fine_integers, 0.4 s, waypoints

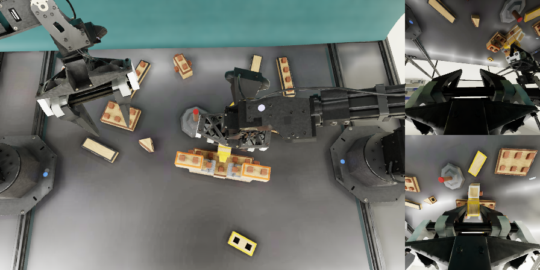R 52 -79 103, 11 7 -99, -21 -97 -9, 30. L 48 151 251, -49 -17 -85, 29 -96 2, 51. Camera -120 -7 704, 29 -2 -96, -3 -100 1
5246,-7914,10307,-30369,3321,-1584,3032,4792,15070,25138,29052,4156,-8069,5052

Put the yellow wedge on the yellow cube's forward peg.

5753,-7569,10238,-31160,3615,-70,0,4794,15061,25140,29055,4157,-8066,5042
